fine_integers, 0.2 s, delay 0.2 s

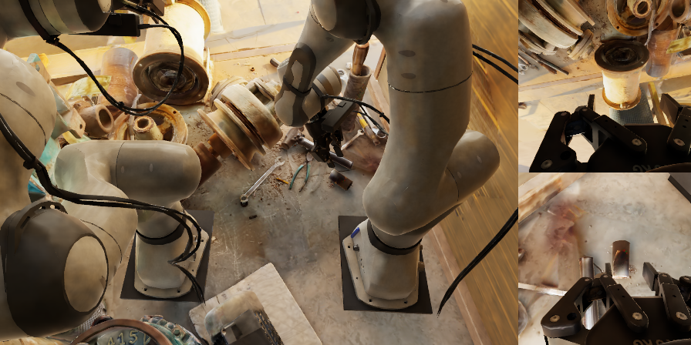R 289 -177 98, -37 -46 -81, -82 57 5, 47. L 350 313 541, 48 0 -88, 1 100 1, 88. Camera -318 0 1049, 50 5 -86, 5 -100 -3
28865,-17677,9764,11968,-22392,3268,4684,35012,31296,54094,228,26376,95,8759

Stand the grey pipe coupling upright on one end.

28068,-18156,7896,11982,-22644,3022,4716,35012,31296,54095,228,26376,95,8760
